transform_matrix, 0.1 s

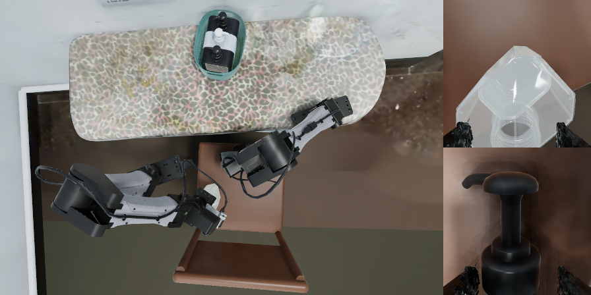R -52 -4 -203, 5 15 -99, 98 -21 1, 45. L -165 171 -23, -20 -16 -97, -65 76 1, 47. Camera -6 0 849, 2 6 -100, -34 -94 -6
right matrix: 0.206 0.978 0.046 -0.052 0.966 -0.210 0.150 -0.004 0.156 0.013 -0.988 -0.203; gripper: 0.045
left matrix: -0.736 -0.646 -0.203 -0.165 -0.627 0.763 -0.157 0.171 0.257 0.012 -0.966 -0.023; gripper: 0.047

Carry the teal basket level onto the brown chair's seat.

right matrix: 0.265 0.961 0.076 -0.066 0.953 -0.274 0.132 -0.025 0.148 0.037 -0.988 -0.124; gripper: 0.020
left matrix: -0.743 -0.648 -0.164 -0.153 -0.636 0.761 -0.124 0.179 0.206 0.012 -0.979 0.016
